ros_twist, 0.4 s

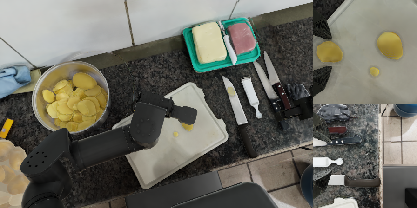R 235 -384 161, 0 0 -100, 0 100 0, 55. L 356 21 23, 0 0 -100, -87 49 0, 54. Camera 205 54 958, 21 -5 -98, -25 -97 0

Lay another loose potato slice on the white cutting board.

right_twist: {linear: {x: 0.000, y: 0.000, z: 0.000}, angular: {x: 0.00, y: 0.00, z: 0.00}}
right_gripper: {position: 0.056}
left_twist: {linear: {x: 0.058, y: 0.130, z: 0.162}, angular: {x: 0.00, y: -0.01, z: 0.29}}
left_gripper: {position: 0.054}
